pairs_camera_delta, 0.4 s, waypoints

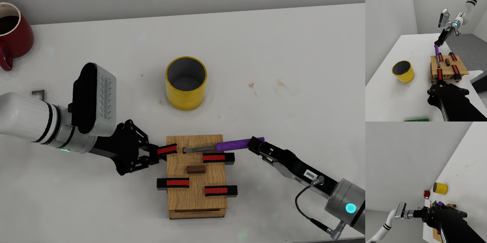R 118 40 721, -78 -48 39, 26 32 91, 13. L -55 56 764, 65 26 71, 5 92 -39, 16. Camera 795, 0 -39 -92

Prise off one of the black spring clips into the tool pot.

R: rotation rx=+0.0 ry=+0.0 rz=-0.1 grip=-13 | L: position x=-24 y=+1 z=-3 rotation rx=-0.4 ry=-0.7 rz=+0.3 grip=-16
